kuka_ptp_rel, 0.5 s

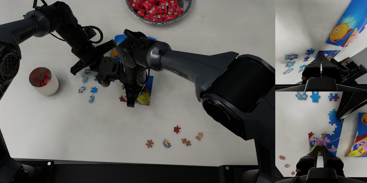R joints 47 124 -83 2 55 -38, 268 5 26, -3 -3 -100, 99 -14 -2, 13. L joints -10 122 -78 -35 64 -11, 329 97 17, -22 -55 -80, 36 -81 46, 0. Camera -1 -4 704, 36 1 -93, 2 -100 0

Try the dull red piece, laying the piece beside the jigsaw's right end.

R: PTP_REL {A1 -9.91, A2 -0.40, A3 5.63, A4 0.21, A5 -4.97, A6 -10.23}
R: GRIP(0.0)
L: PTP_REL {A1 0.00, A2 0.09, A3 0.04, A4 -0.04, A5 -0.11, A6 0.08}
